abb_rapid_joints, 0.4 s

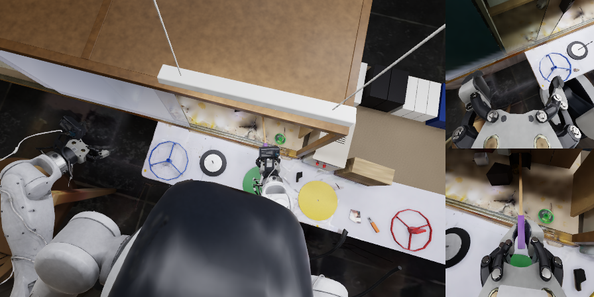R joints -107 -77 74 -112 -86 3 24, 389 -124 64, 84 27 -48, 30 -95 0, 13. L joints 134 -67 -144 -122 34 -49 -42, 257 447 213, 74 -30 -60, -39 -92 -2, 120. Camera 183 0 1027, 17 4 -98, 25 -97 0
T_ROB_R: MoveAbsJ [-106.7,-76.9,73.9,-112.4,-86.2,2.5,23.8], vmax, fine, tool0;
T_ROB_R: g_MoveTo 12.9;
T_ROB_L: MoveAbsJ [133.9,-67.2,-144.1,-121.7,34.3,-49.0,-41.6], vmax, fine, tool0;
T_ROB_L: g_MoveTo 120.2;

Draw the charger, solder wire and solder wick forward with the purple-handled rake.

T_ROB_R: MoveAbsJ [-122.2,-75.7,74.1,-119.8,-89.1,7.4,16.7], vmax, fine, tool0;
T_ROB_R: g_MoveTo 0.0;
